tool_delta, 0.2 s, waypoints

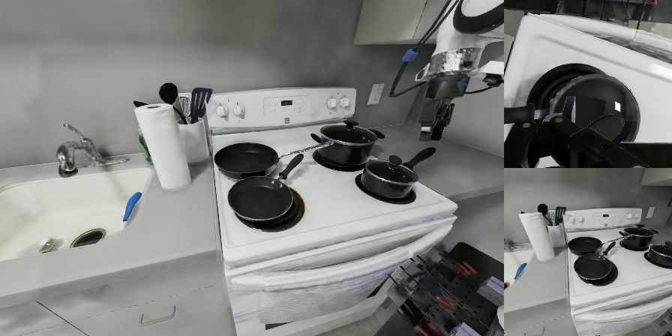R 499 209 461, -5 95 -30, -85 -19 -48, 89. Camera 404, -1 53 85, 100 2 0

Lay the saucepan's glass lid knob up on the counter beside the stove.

R486510499501487542500
